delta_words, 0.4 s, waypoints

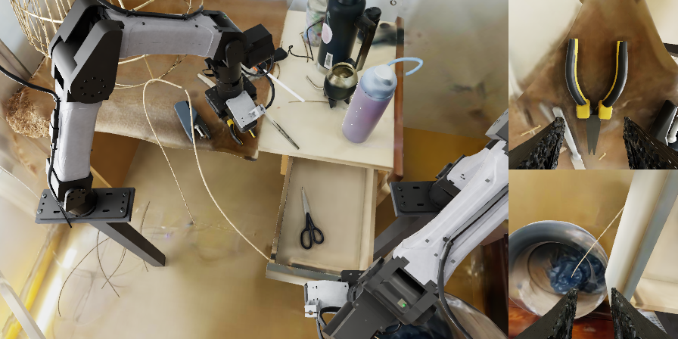R 168 721 60, -4 100 1, 2 0 100, 33. L -67 708 501, 0 100 0, -83 0 -56, 55. Camera 748, -2 90 44, 100 2 0

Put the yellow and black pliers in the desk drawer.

R open 1 L down 22 near 1 cw 2 tipleft 1 open 1
